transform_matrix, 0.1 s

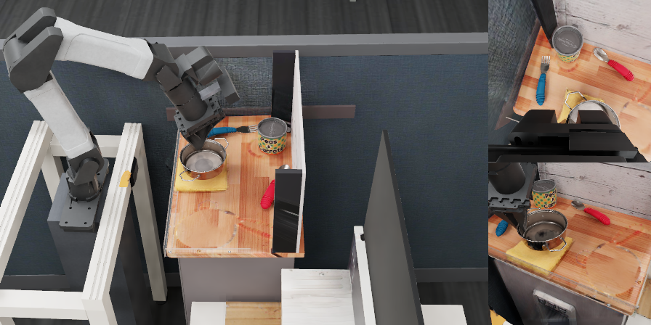R 236 106 59, 39 15 -91, 33 -94 -1, 7. Camera 391 -950 1093, -3 70 -72, 100 4 -1
matrix: 0.860 0.331 0.389 0.236 0.297 -0.944 0.146 0.106 0.416 -0.010 -0.909 0.059; gripper: 0.007

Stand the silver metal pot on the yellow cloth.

matrix: 0.864 0.335 0.375 0.228 0.310 -0.942 0.128 0.113 0.396 0.005 -0.918 0.048; gripper: 0.000
